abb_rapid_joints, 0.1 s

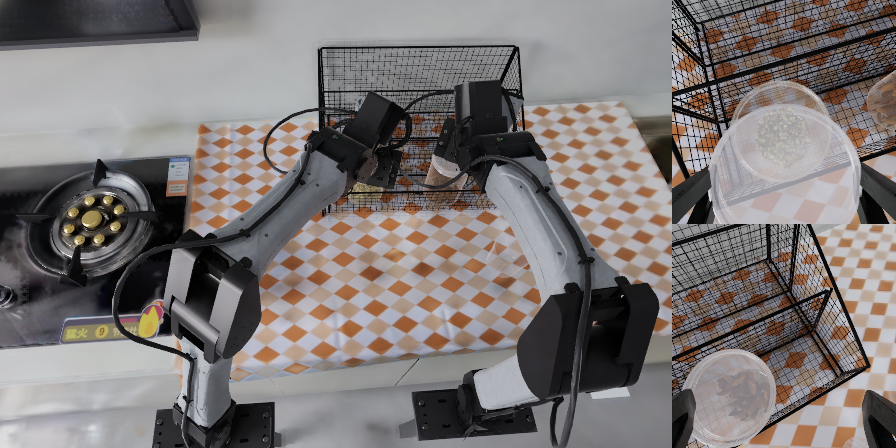R joints 4 90 79 -40 26 24, 419 -277 218, 60 -40 -70, -52 -86 5, 97. L joints -39 115 105 -44 -12 -15, 428 -68 180, 58 -19 -79, -33 -94 -1, 81. Camera -46 19 827, 47 -3 -88, -7 -100 0
T_ROB_R: MoveAbsJ [3.8,89.9,78.8,-39.6,25.9,24.3], vmax, fine, tool0;
T_ROB_R: g_MoveTo 97.4;
T_ROB_L: MoveAbsJ [-38.6,114.7,104.8,-44.5,-12.3,-15.3], vmax, fine, tool0;
T_ROB_L: g_MoveTo 80.7;

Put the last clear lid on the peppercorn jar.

T_ROB_R: g_MoveTo 97.7;
T_ROB_L: MoveAbsJ [-38.4,114.7,105.2,-42.6,-12.4,-14.9], vmax, fine, tool0;
T_ROB_L: g_MoveTo 39.8;
